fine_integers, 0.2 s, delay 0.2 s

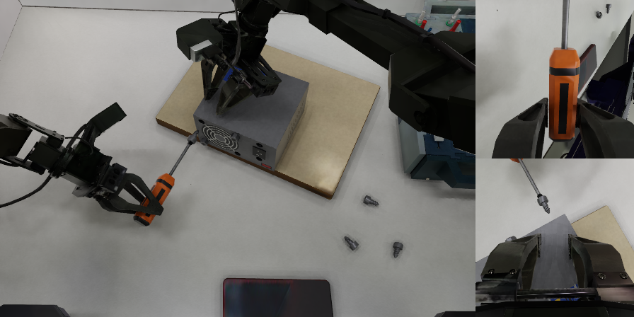R 399 51 138, -29 41 -86, 81 58 0, 29. L 228 155 99, -23 -75 -62, -27 -56 78, 24. Camera 22 -6 677, 44 4 -89, 2 -100 -4
39856,5119,13750,-12062,-23595,-3339,2919,22775,15494,9876,21938,-4375,-1143,2360

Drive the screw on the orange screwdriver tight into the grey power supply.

40458,4426,13191,-12231,-23555,-3298,3044,23069,15087,10328,21809,-4447,-1130,0
